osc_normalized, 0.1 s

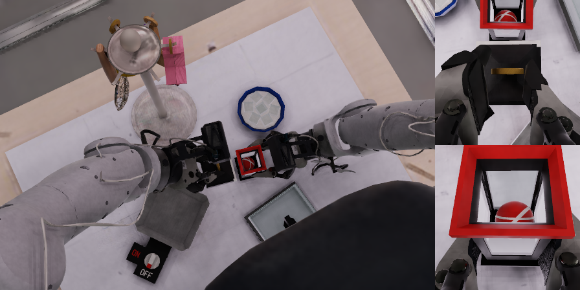R 338 -120 39, 20 90 -38, 98 -21 0, 47. L 355 -40 135, -14 -68 -72, -98 20 0, 23. Camera 195 35 1134, 19 -10 -98, -45 -89 0

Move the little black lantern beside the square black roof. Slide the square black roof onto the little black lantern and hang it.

[-0.002, -0.001, -0.019, 0.000, 0.000, 0.000, 0.46, 0.000, 0.000, 0.000, 0.000, 0.000, 0.000, 0.85]
